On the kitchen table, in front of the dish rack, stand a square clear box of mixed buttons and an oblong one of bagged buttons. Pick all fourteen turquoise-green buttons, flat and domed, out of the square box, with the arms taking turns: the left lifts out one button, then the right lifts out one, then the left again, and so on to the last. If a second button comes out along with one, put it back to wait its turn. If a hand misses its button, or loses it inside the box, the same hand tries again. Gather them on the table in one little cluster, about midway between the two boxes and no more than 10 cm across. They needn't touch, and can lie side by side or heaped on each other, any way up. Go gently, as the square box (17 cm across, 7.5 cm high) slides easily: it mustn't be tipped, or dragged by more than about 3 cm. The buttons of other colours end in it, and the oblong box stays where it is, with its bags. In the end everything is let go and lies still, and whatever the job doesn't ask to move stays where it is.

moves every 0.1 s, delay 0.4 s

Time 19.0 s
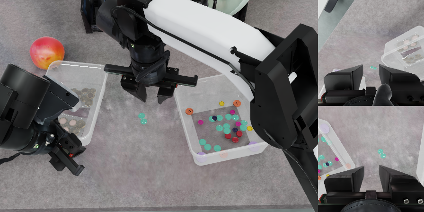C557 R491659354503600503402502522028 L458655328534589530432501573029

R534499497510486501500 L524500503498508504493
R535500496510487501500 L530499506498509504495
R535499497510486501500 L529498507498510505500
R534499497510486501500 L528499507498511505500
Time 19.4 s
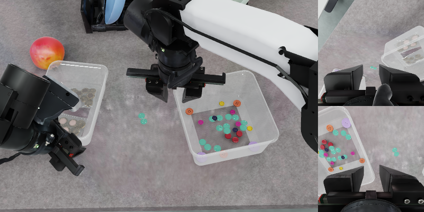C557 R503656351501599511400499510029 L459655328533589530433501574028

R533499497510486501500 L526500505498512506500
R533499496510486501500 L525500504498513506500
R533499496510485501500 L524500504498513507500
R533499495510485502500 L523501503497513507500
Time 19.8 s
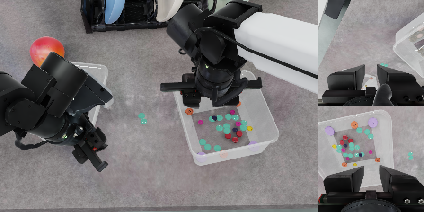C557 R517656347496598520400497494029 L470655329532592521443501582022

R532498495509485502500 L522501503497513507500
R532498494509486502500 L521501502497514507500
R531499494509486501500 L521501502496513506500
R530499494508487501500 L525502502495516508500
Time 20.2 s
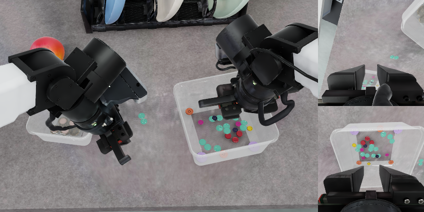C557 R531655344491595530402497479029 L481655331529595514457500590022

R530498495507487501500 L530502502495519509500
R524498496506489501500 L532503501494520509500
R517499496505490501500 L531503501494520510500
R512500496503492501500 L532504501494520510500
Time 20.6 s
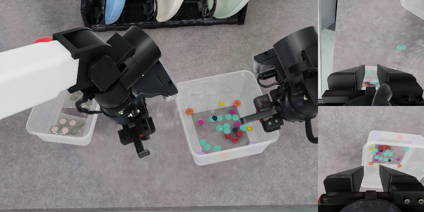C557 R544655341486592536406498467029 L488655333524597507471501596022

R510499497503494501500 L532506500494521510500
R504499499502496501500 L517506498495513508500
R502500499502497501500 L511510498495511508500
R503500500502497501500 L515512500496511507500
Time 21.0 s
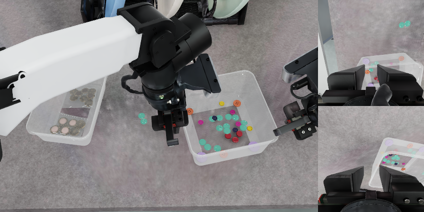C557 R555654338481589540410500456029 L504655336514599496497505600022

R503500500502497501500 L517524500496514508500
R501499500502497501500 L513529497495514509500
R499499500501497502500 L507524498496511507500
L501522498497506505500
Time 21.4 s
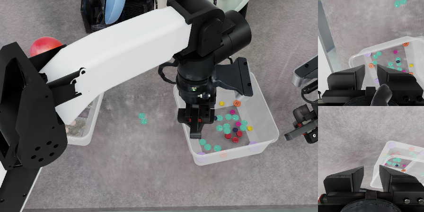C557 R558654337479589541411501454029 L512656336506599490512509599022

R498500501 L498519499499504504500
R498499502 L498519499499503503500
R497499502 L498518499499502503500
R498499502 L498514498
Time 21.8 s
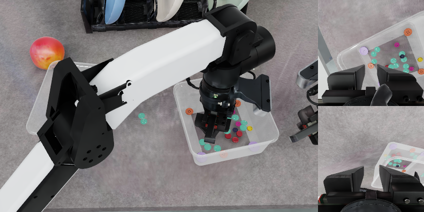C557 R560654337479588542412501453029 L519665337497599486527515595022

L498512498
L498512498
L498512499
L497512499
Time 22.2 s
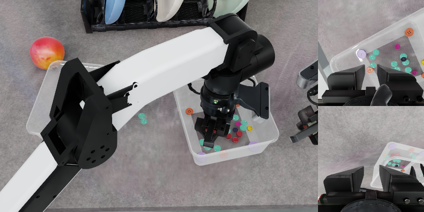C557 R559654337477588541412500452029 L519670337495599485530516594022

L497512499
L498508498
L498505498
L497504498
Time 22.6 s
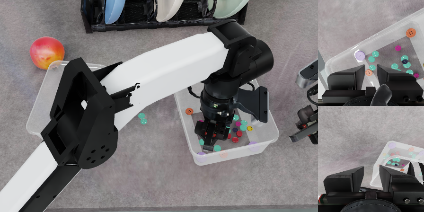C557 R559654337477588542413500451029 L519674337495599485530516594022

L497504498
L497503498
L497503499
L497503499
